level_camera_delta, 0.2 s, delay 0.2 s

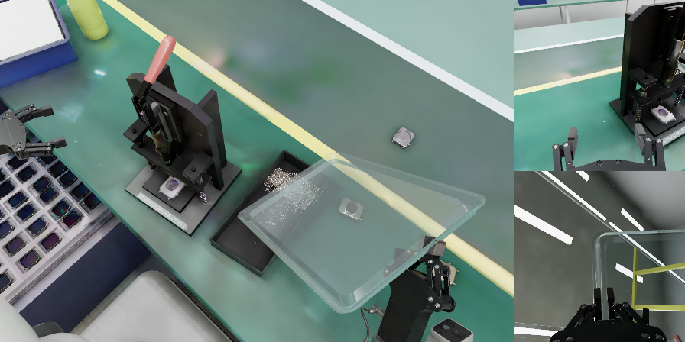R 215 437 115, 28 -54 80, -40 69 61, 7. L -366 533 356, 83 25 50, 52 -1 -86, 71. Camera 697, 0 89 45, 100 0 0

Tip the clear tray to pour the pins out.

R461406562457504470493
